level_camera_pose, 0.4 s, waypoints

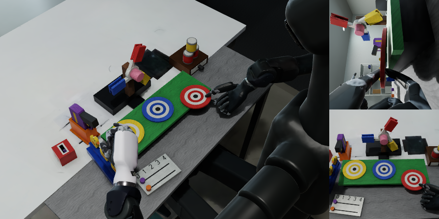R 147 971 833, -99 1 -12, 1 100 -1, 4, tips 12 104 165, 13 130 182, -2 93 119, -22 96 123, -41 100 123. L -151 813 557, -57 48 67, 52 -41 75, 53, tips 31 96 166, 32 170 174, 30 105 106, 50 108 102, 68 113 99. Camera 1036, 0 78 62, 100 0 0
R537743458401501488501600499004t500500500i500500500m500500500r500500500l500500500 L462703389443548567552459575053t500500500i500500500m500500500r500500500l500500500

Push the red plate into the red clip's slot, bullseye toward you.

R537725458401500488500600500000 L462703389442548566552459575056
